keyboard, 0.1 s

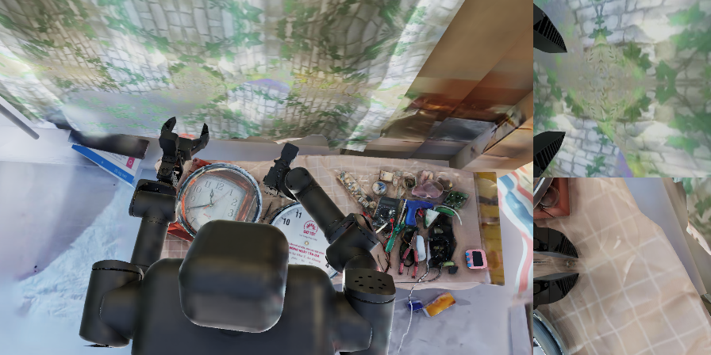R 52 1405 419, 3 100 8, 91 0 -41, 20. L -230 1197 600, 21 23 95, 98 -1 -22, 94. Camera 1420, 1 95 32, 100 -1 0

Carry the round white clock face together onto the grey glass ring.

R> r1
